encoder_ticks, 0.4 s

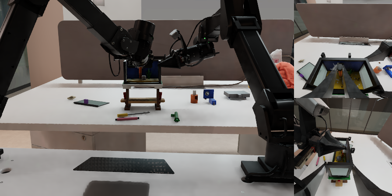R joints 9 140 129 -61 -74 -73, 481 -61 166, -8 96 -26, 100 8 0, 64. L joints -43 117 78 20 -48 -13, 475 13 170, 96 8 -26, 8 -100 -1, 14. Camera -474 -85 264, 97 8 -23, 8 -100 0
2149,3647,3516,1358,1202,1215,64,1561,3374,2932,2277,1500,1900,14

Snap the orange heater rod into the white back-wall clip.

2149,3646,3516,1360,1202,1216,24,1568,3386,2951,2271,1509,1902,0
